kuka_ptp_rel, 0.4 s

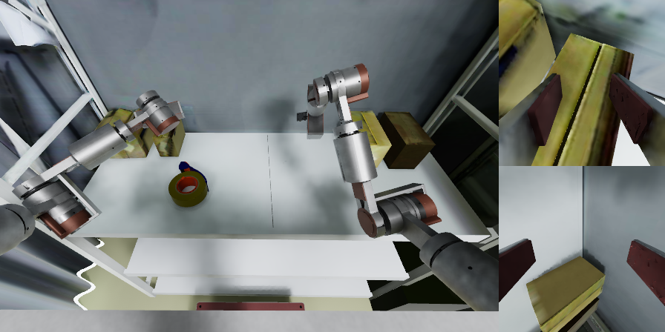R joints 154 -99 -103 -68 -15 97 -75, 710 -225 179, 62 -22 -75, 77 -1 64, 84. L joints -139 -81 144 -73 -4 80 -70, 786 345 123, 65 21 -73, 36 -93 6, 41. Torso joints 207. Base. Head 0 48. Camera 63 3 660, 67 0 -75, 0 -100 0

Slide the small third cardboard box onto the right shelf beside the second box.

R: GRIP(84.0)
L: PTP_REL {A1 0.65, A2 -2.96, A3 -0.69, A4 0.26, A5 2.42, A6 1.67, A7 -0.17}
L: GRIP(40.2)
